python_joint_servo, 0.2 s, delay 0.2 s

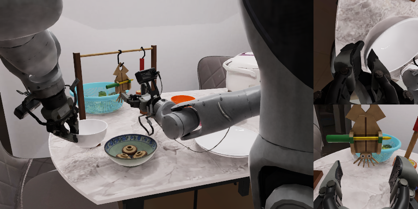R joints -68 -105 56 -49 -86 37 -34, 532 42 152, 98 2 18, 1 -100 8, 82. L joints 26 -25 -13 -88 -25 28 -53, 417 320 107, 11 -31 -94, 33 -89 33, 5. Camera -193 560 407, 71 -63 -32, -66 -75 0
right.servo_j([-1.191, -1.841, 0.981, -0.855, -1.495, 0.647, -0.595])
right.gripper.move(0.082)
left.servo_j([0.454, -0.437, -0.235, -1.531, -0.433, 0.497, -0.918])
left.gripper.move(0.005)

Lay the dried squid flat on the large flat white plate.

right.servo_j([-1.000, -1.918, 1.066, -0.554, -1.429, 0.609, -0.723])
left.servo_j([0.480, -0.372, -0.257, -1.775, -0.497, 0.643, -0.812])
left.gripper.move(0.000)
